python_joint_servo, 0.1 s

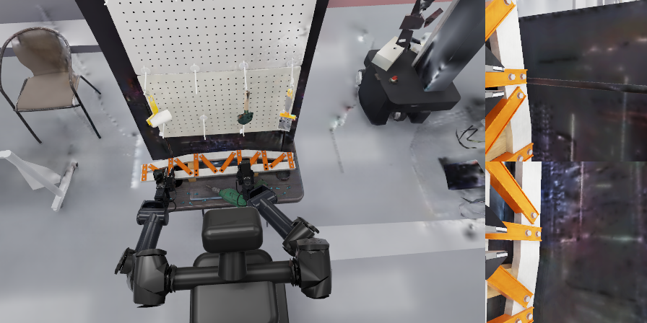R joints -26 -8 46 -59 -35 4 -29, 604 -59 94, 90 6 -42, 7 -100 1, 19. L joints -11 25 -18 -69 31 4 5, 590 321 101, 93 -2 -37, -1 -100 3, 19. Camera -129 -26 1452, 49 -2 -87, -5 -100 -1
right.servo_j([-0.460, -0.131, 0.795, -1.022, -0.609, 0.076, -0.513])
right.gripper.move(0.019)
left.servo_j([-0.196, 0.434, -0.318, -1.204, 0.547, 0.071, 0.079])
left.gripper.move(0.019)

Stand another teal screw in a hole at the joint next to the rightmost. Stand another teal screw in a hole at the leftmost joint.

right.servo_j([-0.462, -0.103, 0.719, -1.171, -0.731, 0.304, -0.770])
right.gripper.move(0.020)
left.servo_j([-0.239, 0.599, -0.349, -1.331, 0.605, 0.341, -0.087])
left.gripper.move(0.020)
